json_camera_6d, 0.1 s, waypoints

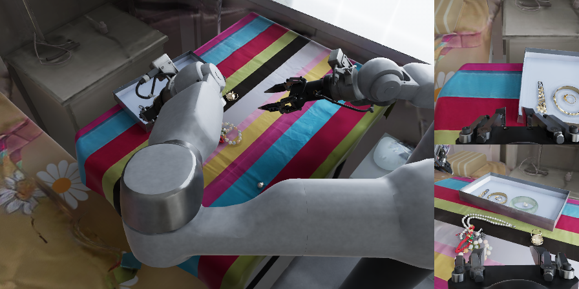R 129 -121 1036, -80 9 59, 33 -76 56, 61. L -189 -79 1002, -52 11 85, 65 -60 47, 21. Camera 841, 0 -62 -79
{"right": {"position": [0.129, -0.121, 1.036], "rotation": [-0.497, -0.643, -0.583, 0.326, -0.761, 0.561], "gripper": 0.061}, "left": {"position": [-0.189, -0.079, 1.002], "rotation": [-0.557, -0.796, -0.238, 0.650, -0.596, 0.471], "gripper": 0.021}}

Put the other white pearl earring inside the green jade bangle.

{"right": {"position": [0.140, -0.024, 0.992], "rotation": [-0.757, -0.451, -0.473, 0.132, -0.814, 0.565], "gripper": 0.042}, "left": {"position": [-0.159, -0.018, 0.963], "rotation": [-0.455, -0.805, -0.379, 0.665, -0.591, 0.457], "gripper": 0.021}}
